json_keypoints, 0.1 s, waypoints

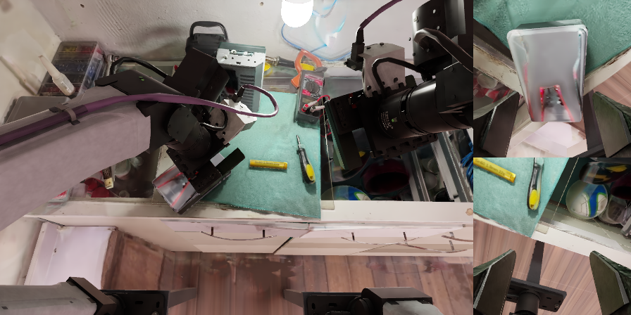R 258 -211 177, 38 13 -91, 33 -94 0, 86. L 267 79 88, 22 -16 -96, -79 -61 -8, 87. Camera 59 -13 567, 43 2 -90, 1 -100 -2
{"right": {"points": [212.3, -227.4, 286.8, 240.6, -161.2, 177.0, 276.0, -261.4, 177.1]}, "left": {"points": [240.4, 98.4, 203.3, 224.9, 46.8, 83.5, 308.7, 112.0, 92.0]}}

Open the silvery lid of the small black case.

{"right": {"points": [212.6, -227.8, 287.3, 240.3, -160.4, 177.9, 277.3, -260.8, 177.9]}, "left": {"points": [241.2, 97.9, 202.0, 227.4, 46.6, 81.9, 310.9, 112.4, 91.6]}}
